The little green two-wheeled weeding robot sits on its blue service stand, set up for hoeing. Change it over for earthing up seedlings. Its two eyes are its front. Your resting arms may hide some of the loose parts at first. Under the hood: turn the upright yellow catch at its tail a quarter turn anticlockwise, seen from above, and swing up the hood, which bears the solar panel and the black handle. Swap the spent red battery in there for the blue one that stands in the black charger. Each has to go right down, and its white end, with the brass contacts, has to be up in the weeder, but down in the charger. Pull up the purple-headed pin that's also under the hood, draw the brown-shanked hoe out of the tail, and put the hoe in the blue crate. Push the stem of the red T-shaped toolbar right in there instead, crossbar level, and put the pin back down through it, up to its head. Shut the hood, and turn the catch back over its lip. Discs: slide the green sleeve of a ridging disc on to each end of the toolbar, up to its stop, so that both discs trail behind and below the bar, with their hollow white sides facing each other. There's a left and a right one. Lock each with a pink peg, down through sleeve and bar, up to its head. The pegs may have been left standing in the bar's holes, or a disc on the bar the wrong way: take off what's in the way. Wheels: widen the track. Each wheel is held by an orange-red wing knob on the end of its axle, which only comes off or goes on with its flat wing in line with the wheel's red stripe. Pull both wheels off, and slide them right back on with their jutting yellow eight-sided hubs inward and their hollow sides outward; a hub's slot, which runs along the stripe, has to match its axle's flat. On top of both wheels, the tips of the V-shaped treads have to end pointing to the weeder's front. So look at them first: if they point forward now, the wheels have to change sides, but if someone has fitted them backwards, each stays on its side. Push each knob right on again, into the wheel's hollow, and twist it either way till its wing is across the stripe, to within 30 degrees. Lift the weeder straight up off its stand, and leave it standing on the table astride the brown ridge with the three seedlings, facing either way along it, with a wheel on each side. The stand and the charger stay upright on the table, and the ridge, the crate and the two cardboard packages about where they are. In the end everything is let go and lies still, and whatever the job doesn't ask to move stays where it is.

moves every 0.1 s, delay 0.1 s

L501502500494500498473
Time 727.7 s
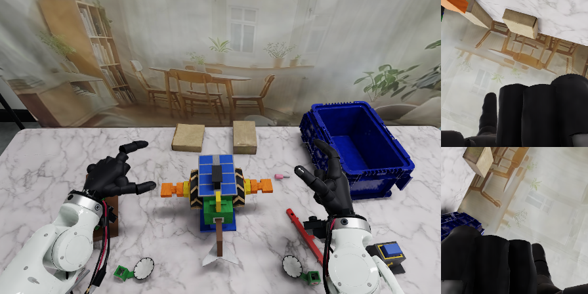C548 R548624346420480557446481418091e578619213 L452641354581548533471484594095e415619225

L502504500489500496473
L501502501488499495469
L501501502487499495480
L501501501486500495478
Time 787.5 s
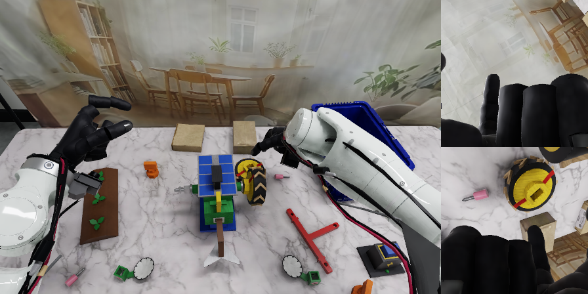C548 R531648377429570498453450427057e586591279 L457590346595491530472518594055e420621220

R495509510508489487500
R496509509508490488500
R496510508508490488500
R496512507509489490500
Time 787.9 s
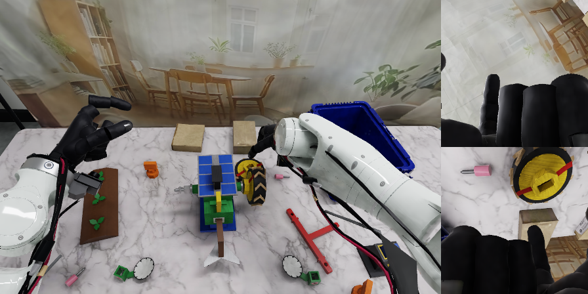C548 R530651381443582497458468415057e584590281 L457590346595491530472518594055e420621220

R496513507509489491500
R499517503508490494500
R498517500507491497500
R501515499505494498500
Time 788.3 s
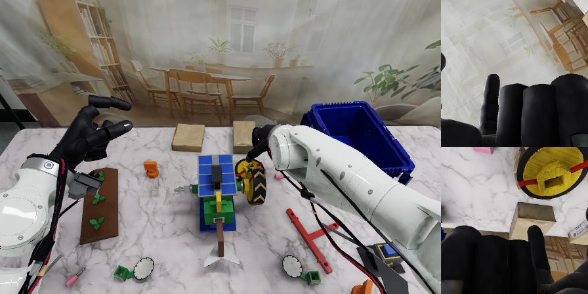C548 R528656383450586500469483406057e582592281 L457590346595491530472518594055e420621220

R502512499504496499500
R502510499503496500500
R502510498502496500500
R503509499503497500500
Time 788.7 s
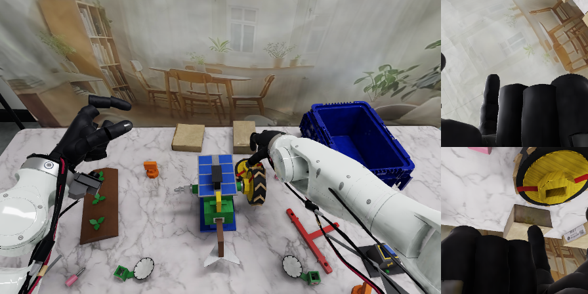C548 R528660383449586502475487404057e582594279 L457590346595491530472518594055e420621220

R502509498503497500500
R502509498502497500500
R502505499
R501502500
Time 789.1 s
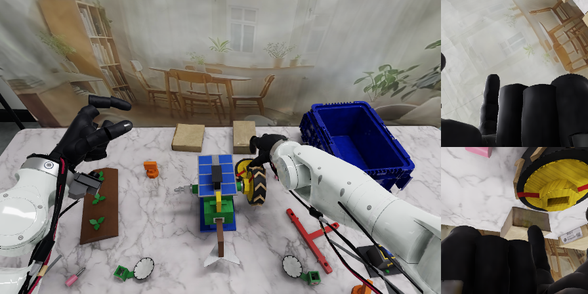C548 R528663383449586503479490403057e582595279 L457590346595491530472518594055e420621220

hold
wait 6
R497509500
R494519501
R494523499
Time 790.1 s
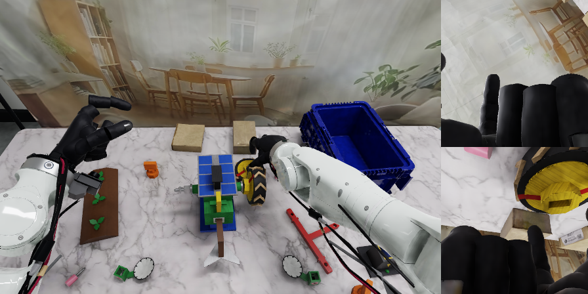C548 R527666383449586503479491403057e580596279 L457590346595491530472518594055e420621220

R497522498500499500500
R500512499500500500482
R501505499499500500482
R502504498499500499494
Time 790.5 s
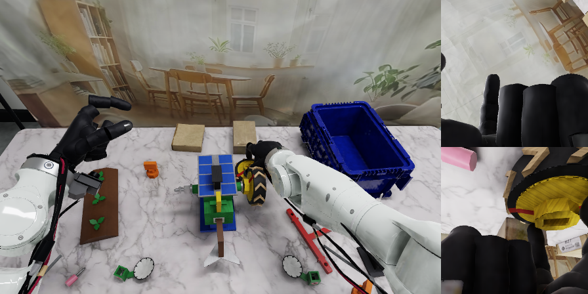C548 R525670383448586503480492402049e576597279 L457590346595491530472518594055e420621220

R502505497
R502505497
R502505497
R502505497499501500484
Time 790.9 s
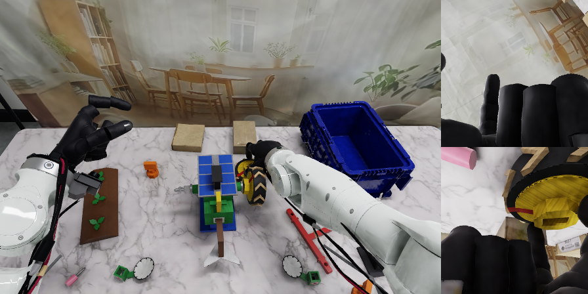C548 R525670383449586503480492402049e576597279 L457590346595491530472518594055e420621220

R502505497
R502505497
R502505497
R502505497
R502496497
R502487497
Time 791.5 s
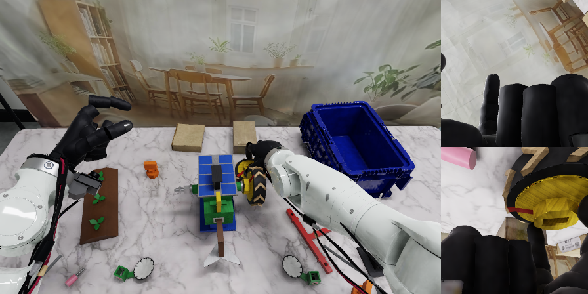C548 R525669383449586503480492402048e577597279 L457590346595491530472518594055e420621220

R502481498499500500486
R502479500
R500484502
R500492502
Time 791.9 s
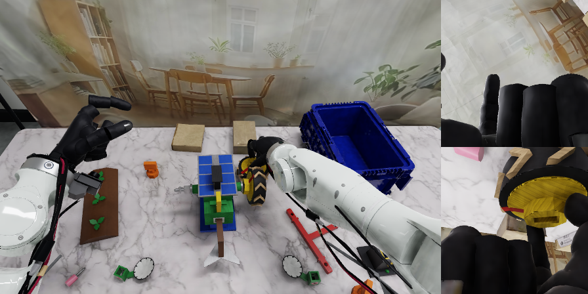C548 R526663382449586502480491402036e581595279 L457590346595491530472518594055e420621220

hold
hold
hold
hold
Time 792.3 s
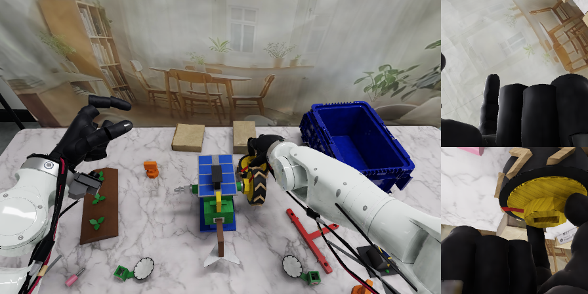C548 R526663382449586502480491402036e582595279 L457590346595491530472518594055e422621220

hold
R498489504499500504500 L502498499505495498489
R495479508498500508500 L505496499510490495489
R495470513498501511500 L510501495510489492484
R495468513497501512500 L510505492509489491489
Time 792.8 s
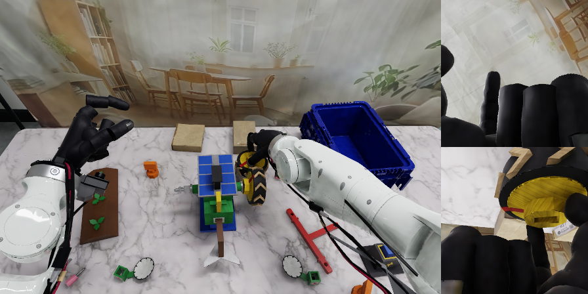C548 R524656385440580500481486403036e582593280 L457588345590482539462508592039e428622216

R495467514497501512500 L508514488507490491500
R495465514498500512500 L507520484505491491500
R495470512498500511500 L506521485502492493500
R494470510498501512500 L504520488504495492500
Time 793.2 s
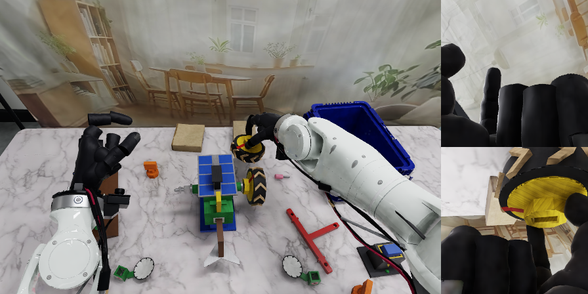C548 R522643390428569497483478404036e582591282 L460594340581469549450504586034e439623209

R492468508497501514500 L502518489507496491500
R493474507498500511500 L501517492505496493500
R493473504498500512500 L501515495507498493500
R491469500496501515500 L499513497512499492500
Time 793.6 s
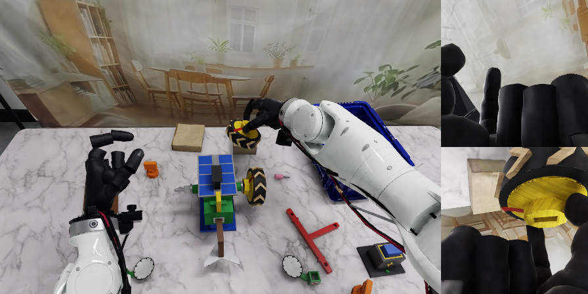C548 R519632392416555495487471405036e582589283 L460599336575454548446500584034e444622206

R494478500498501510500 L499511500507499495500
R494480497498501510500 L501509502505501494500
R491476492496501515500 L501507501507503490500
R490471489496501517500 L503511503504505489500
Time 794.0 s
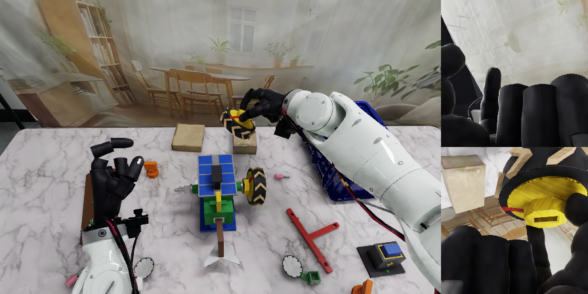C548 R516620391407537494492465407036e583590282 L459603336570441541447496585034e446623210

R489472486496501517500 L504511503502506488500
R488474482496501517500 L506510503500508488500
R488476480496501517500 L507510504499509488500
R487479478497501515500 L508509503498510488500
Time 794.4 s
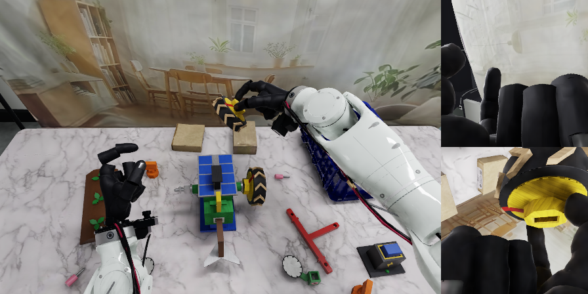C548 R511609384401513494500458409036e586594277 L461607337562428533456504590034e445624213

R485481477497501513500 L509509504496510488500
R480484475498501511500 L510509504496511488500
R478486474499501509500e496519483 L510510504495511488500
R475492473499500505500 L509509503495511489500
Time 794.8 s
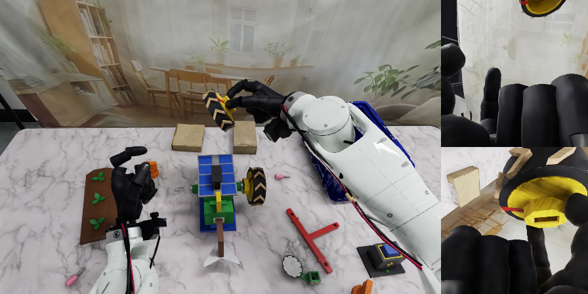C548 R504602375400497496505455411036e587600271 L463610339552419529472516595034e443624215

R472495474 L509508503496511489500
R479498481 L506506502497507493500
R478502481502500498500 L506506502497506494500
R474507479503500495500 L505506502497507492500
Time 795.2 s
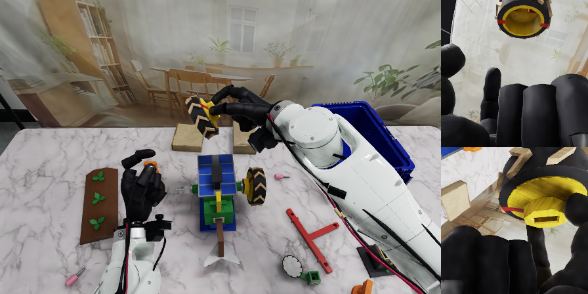C548 R497600367400497498503456410036e585604268 L466613340544414527486524596034e442624216

R469507475502499495500 L506506503497507492500
R480505484501499497500 L504504502498504496500
R484504487501499498500 L503501501
R485505489501500497500
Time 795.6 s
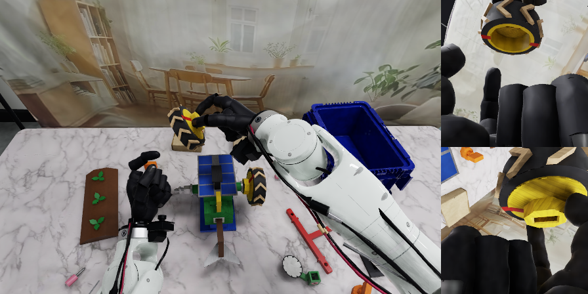C548 R488602361400503497501458409036e584606266 L467615341539412527493527596034e441624217

R483505487501499497500
R487504489501499497500
R489504492
R490503493501500499500
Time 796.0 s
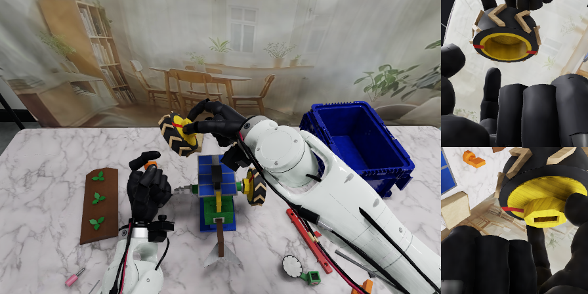C548 R483604357400507497500459409036e582606266 L467615341539412527494527596034e441624217

R492503493501500498500
R492503493
R492502494
R492503494501499499500
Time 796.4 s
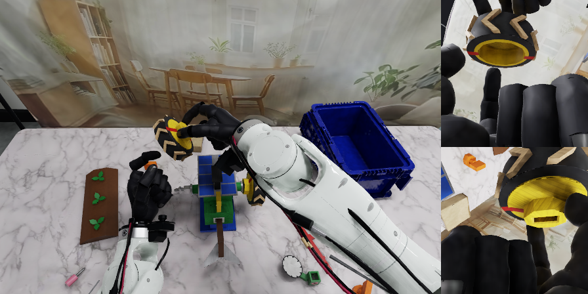C548 R481604355400508497499460408036e582607266 L467615341539412527494527596034e441624217

R495503496
R497502498
R498500499
R498500499
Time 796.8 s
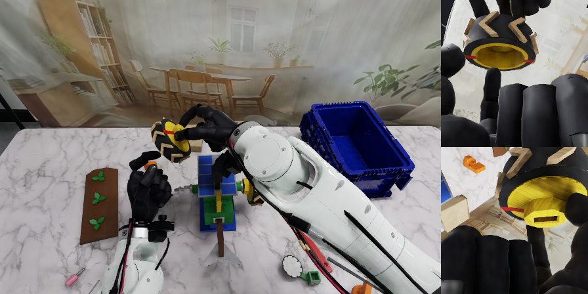C548 R480605354400509496500460408036e581607266 L467615341539412527494527596034e441624217

R498500499
R498500499
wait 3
L506493502
L513485505
L515481505
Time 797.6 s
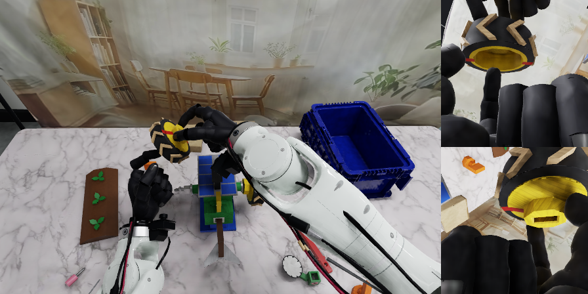C548 R480605354401509496500460408036e581607266 L469612342540413528493528596034e442624217

L513483504
L507491502500500500482
L502496501500500500482
L500500500500500500495
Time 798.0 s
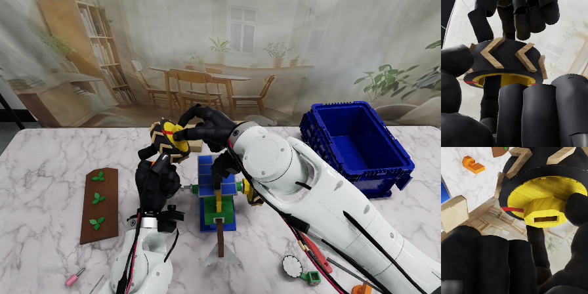C548 R480605354401509496500460408036e581607266 L473608343540412527494527596016e444625218

hold
hold
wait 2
L500500500500500500491
L500500500500500500491
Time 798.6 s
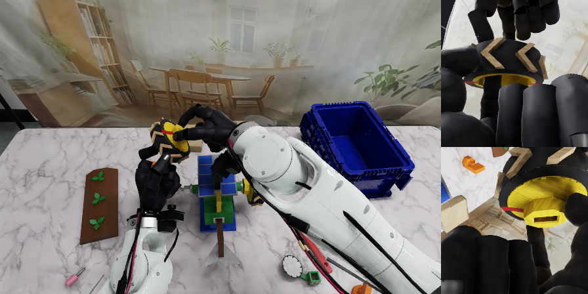C548 R480605354401509496500460408036e581607266 L473608343540412527494527596013e444625218

hold
hold
hold
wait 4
R500500500500500500528
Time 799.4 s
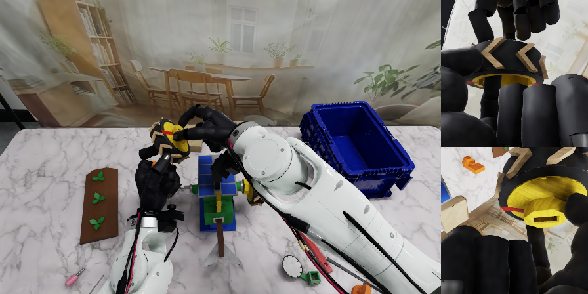C548 R480605354401509496500460408036e581607266 L473608343540412527494527596013e444625218

R500500500500500500528
R500501500500500500513
hold
hold
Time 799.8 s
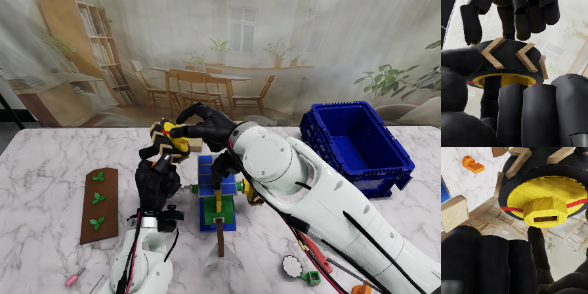C548 R480605354400509496500461408057e581607266 L473608343540412527494527596013e444625218

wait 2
R508498501
R517495502
R523493504 L491511497495504503500
R522492504 L482522494490508506500
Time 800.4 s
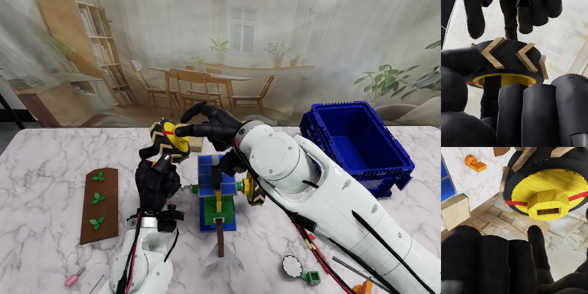C548 R485603354401509496500461408057e584606265 L472609343541414529496530595013e441624217

R513495502 L477529493489508510500
R505497501 L479529494490507511500
L481529494490507512500
L482530494490507513500
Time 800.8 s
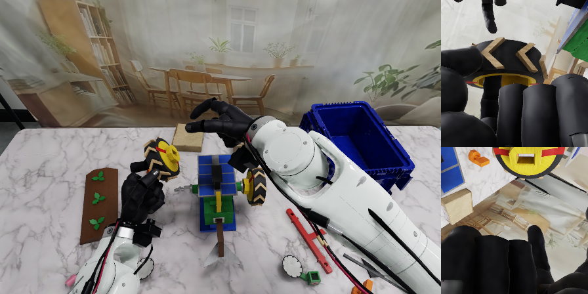C548 R488602355401509496500461408057e586605265 L464622340557426536501545589013e430622213

L482530495491507513500
L482530496491507513500
L483532497491506513500
L485530498493505512500
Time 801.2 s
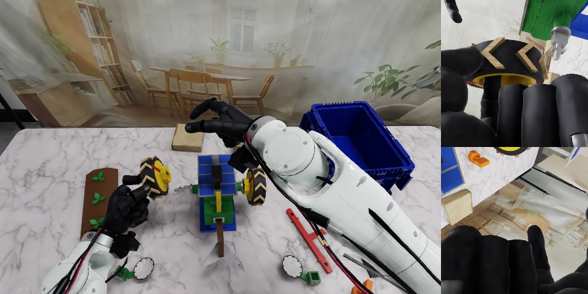C548 R488602355401509496500461408057e586605265 L458635339572443539500557582013e420619212

L491519499496504508500
L495515502498503507500
L498515504500502507500
L499515504500502507500
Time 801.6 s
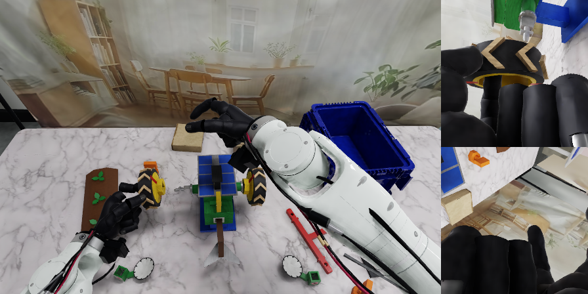C548 R488602355401509496500461408057e586605265 L455643339580453538497560580013e416618213

L499512503500502505500
L499506502501501503500
L503504502
L507502502501500502500
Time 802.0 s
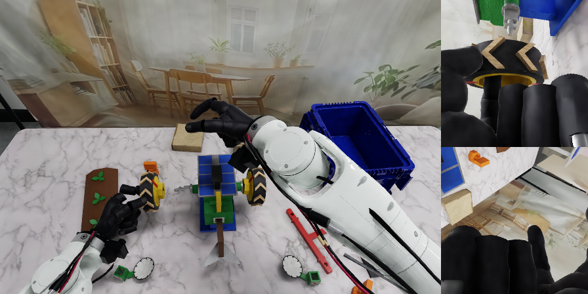C548 R488602355401509496500461408057e586605265 L455646340583458536495559580013e416618216

L508502503
L508501502
L507502502501501501500
L506501502
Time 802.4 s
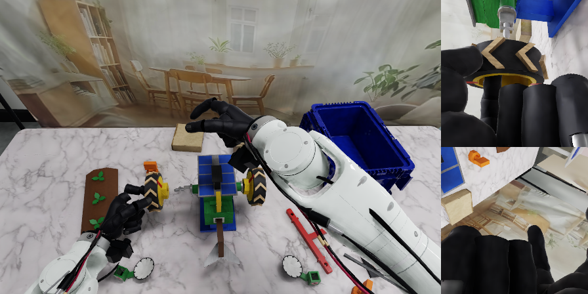C548 R488602355401509496500461408057e586605265 L458647340584459536494558581013e417619217

L503500502
hold
hold
hold
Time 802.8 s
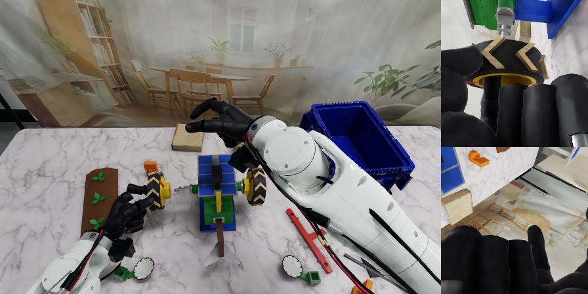C548 R488602355401509496500461408057e586605265 L459647341584459535494558581013e417619217

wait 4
L505499500
L510498499501500501500
L513498499
L512498500
L513499501
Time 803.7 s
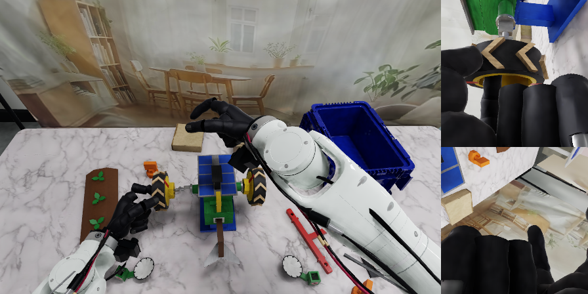C548 R488602355401509496500461408057e586605265 L462647341585460535494557582013e419620217

L515499501
L516499501
L514499501
L511499501
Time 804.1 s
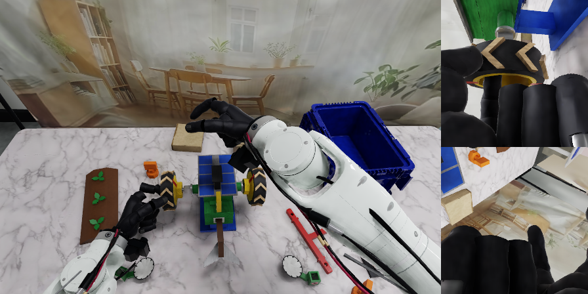C548 R488602355401509496500461408057e586605265 L468647341585460535494557582013e421621218

L509499500
L506499500
L507499500
L508499501
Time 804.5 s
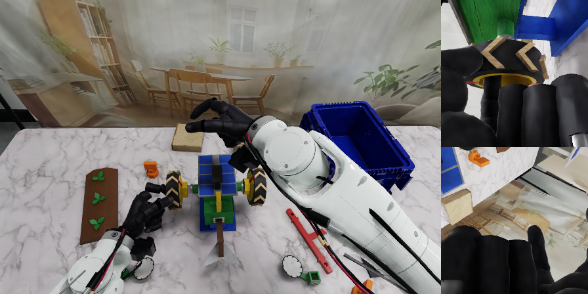C548 R488602355401509496500461408057e586605265 L471647342585460535493557582013e422621218

L509499501
L506499500
L502500500
hold
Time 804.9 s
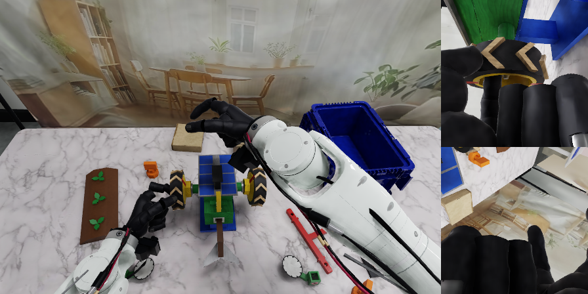C548 R488602355401509496500461408057e587605264 L472647342584460535493557582013e423621219

hold
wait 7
R511505491501505498500 L501500499499500500518
R523510483502509496500 L501500499499500500518
R522512481502508496500 L500500500500500500508
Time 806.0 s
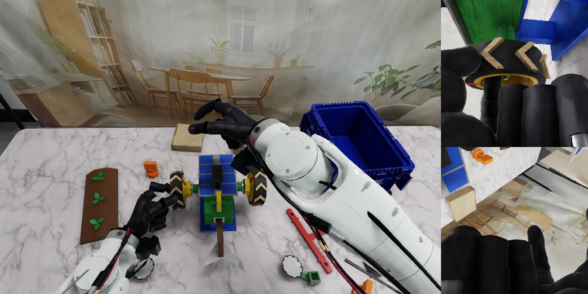C548 R493604352401512503492462408057e589606260 L474647342585460535494558581022e424621219

R522511482503508497500 L497501500
R525512480504509496500 L497501500
R523512481502508496500 L498500501
R522511481502507497500 L498500501
